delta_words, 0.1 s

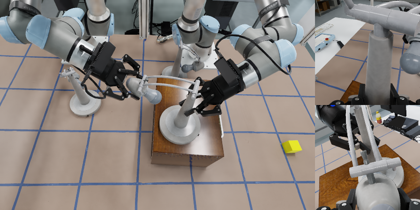R -23 460 321, 84 51 -20, -38 28 -88, 61. L 122 475 264, -80 50 -32, -36 1 93, 35. Camera 825, 6 87 50, 100 -7 0

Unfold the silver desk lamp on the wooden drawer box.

R left 11 up 24 away 4 tipnear 1 cw 2 tipleft 1 close 41 L tipaway 0 close 35
